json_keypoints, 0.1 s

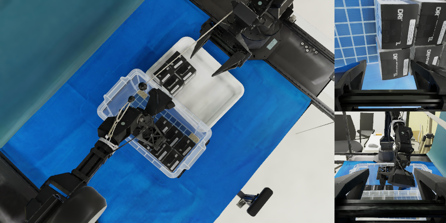R 5 -174 305, 2 100 2, 100 -2 2, 70. L 22 57 63, -20 -1 -98, -98 -1 20, 70. Camera -134 134 1230, 13 -15 -98, -75 -66 0
{"right": {"points": [2.2, -294.4, 303.5, -39.8, -173.3, 304.3, 50.0, -175.5, 306.5]}, "left": {"points": [46.2, 58.0, 180.2, -21.9, 56.7, 71.7, 66.1, 57.9, 53.6]}}

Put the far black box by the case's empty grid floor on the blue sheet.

{"right": {"points": [2.2, -294.2, 303.6, -39.8, -173.2, 304.3, 49.9, -175.4, 306.5]}, "left": {"points": [46.0, 56.8, 167.2, -22.5, 57.0, 58.9, 65.4, 58.6, 40.6]}}
